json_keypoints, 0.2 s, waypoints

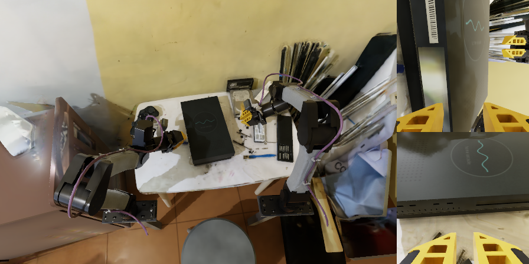R 346 -171 115, -8 84 -53, 99 10 1, 10. L 267 96 107, 36 -84 -41, 5 -42 90, 30. Camera -141 40 915, 48 -1 -88, -4 -100 0
{"right": {"points": [354.9, -272.0, 179.2, 330.5, -172.2, 115.3, 360.5, -169.2, 115.7]}, "left": {"points": [223.6, 196.2, 156.6, 268.0, 85.1, 129.8, 265.3, 106.4, 84.3]}}

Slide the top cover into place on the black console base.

{"right": {"points": [350.4, -286.9, 192.7, 325.0, -188.2, 127.6, 355.2, -185.4, 127.1]}, "left": {"points": [210.6, 210.6, 168.6, 250.5, 98.6, 137.5, 245.7, 122.1, 90.9]}}
